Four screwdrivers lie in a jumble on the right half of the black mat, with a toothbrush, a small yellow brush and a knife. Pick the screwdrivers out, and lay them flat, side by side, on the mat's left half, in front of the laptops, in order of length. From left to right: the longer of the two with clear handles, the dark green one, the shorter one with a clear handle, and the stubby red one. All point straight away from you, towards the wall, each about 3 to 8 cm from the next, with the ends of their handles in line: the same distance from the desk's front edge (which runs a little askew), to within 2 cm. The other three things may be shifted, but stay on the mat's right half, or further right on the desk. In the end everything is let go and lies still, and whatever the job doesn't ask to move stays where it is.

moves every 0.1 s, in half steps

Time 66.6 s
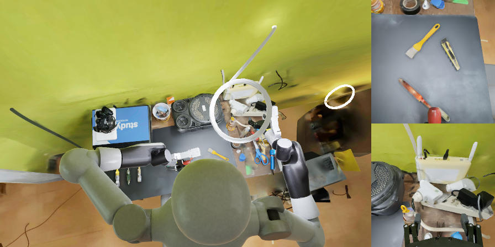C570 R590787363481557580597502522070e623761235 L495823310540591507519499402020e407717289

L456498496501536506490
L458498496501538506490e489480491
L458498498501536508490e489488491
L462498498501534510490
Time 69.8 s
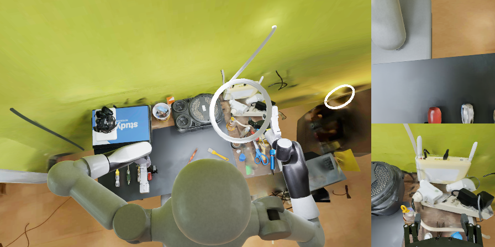C570 R590787363481557580597502522070e623761235 L448835297502597477401500487020e398717279

L500508500e498512496
L500504500e497508494
hold
L502498504
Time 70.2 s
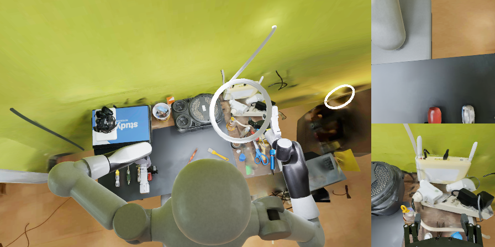C570 R590787363481557580597502522070e623761235 L448835297502597477401499487020e398719278

L502498504
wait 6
L500500500500500500514
L500500500500500500514
L500500500500500500512
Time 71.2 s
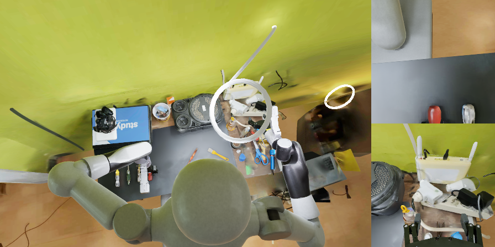C570 R590787363481557580597502522070e623761235 L448835297503597477401500487031e398719278

hold
hold
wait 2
L500476500
L500450500
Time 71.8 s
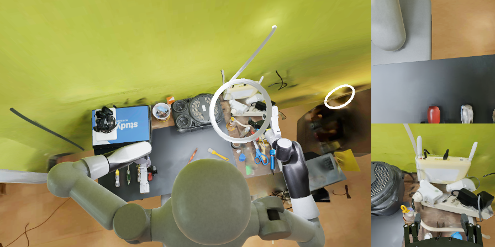C570 R590787363481557580597502522070e623761235 L448832296502597476401499487033e397717277

L501438508506500499500
L501440512510500499500
L501444512512500501500
L500448516516500502500
